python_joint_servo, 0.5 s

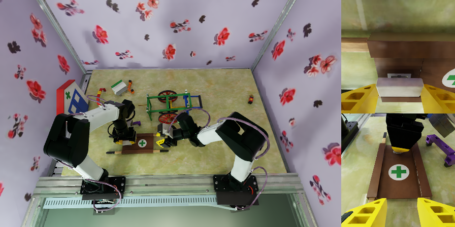R joints 46 105 37 34 -41 -24, 209 52 57, -2 90 -43, 100 2 0, 35. L joints -21 96 54 -60 5 -20, 203 217 35, -23 -1 -97, 3 -100 1, 47. Camera -106 -5 847, 50 -1 -86, -1 -100 0
right.servo_j([0.800, 1.841, 0.639, 0.598, -0.720, -0.427])
right.gripper.move(0.035)
left.servo_j([-0.366, 1.677, 0.950, -1.052, 0.086, -0.357])
left.gripper.move(0.047)

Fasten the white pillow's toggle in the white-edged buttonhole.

left.servo_j([-0.364, 1.677, 0.961, -1.075, 0.085, -0.354])
left.gripper.move(0.003)
